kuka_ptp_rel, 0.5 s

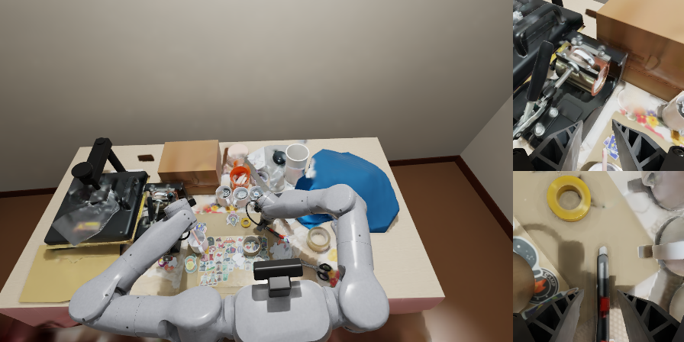R joints 4 -78 -41 -80 118 41 -17, 456 -9 63, 18 8 -98, 75 -66 9, 29. L joints 31 -11 -28 -123 -131 15 78, 449 356 277, 58 33 -74, 49 -87 0, 27. Camera -125 46 1214, 62 -2 -79, -8 -100 -3

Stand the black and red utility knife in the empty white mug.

R: PTP_REL {A1 -4.05, A2 -2.88, A3 -1.15, A4 6.76, A5 -2.85, A6 -1.00, A7 3.55}
R: GRIP(28.6)
L: PTP_REL {A1 0.00, A2 0.01, A3 0.00, A4 0.00, A5 0.00, A6 0.07, A7 0.00}
L: GRIP(27.8)
